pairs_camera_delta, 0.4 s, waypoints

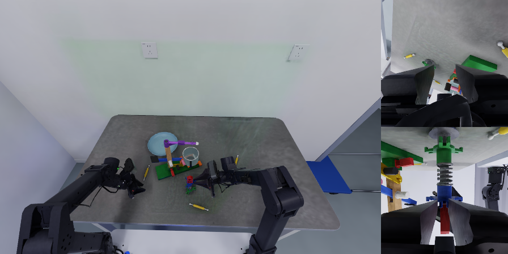R 26 272 777, -97 22 14, 5 70 -71, 14. L -235 294 761, 66 43 61, -48 -38 79, 31. Camera 849, 0 -70 -71

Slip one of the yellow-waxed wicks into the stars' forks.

R: grip=-14 | L: position x=-54 y=-7 z=+39 rotation rx=-14.0 ry=-23.6 rz=+1.0 grip=+1
